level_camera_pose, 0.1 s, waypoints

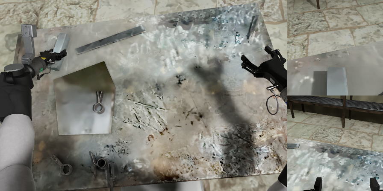R 288 585 353, -34 26 90, 94 1 35, 70. L -444 789 535, 12 62 78, 99 0 -15, 54. Camera 820, -8 93 37, 100 8 0
R572646338466526590594501535070 L389697384512562578599500485054

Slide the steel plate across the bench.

L389696383512562578599500485054
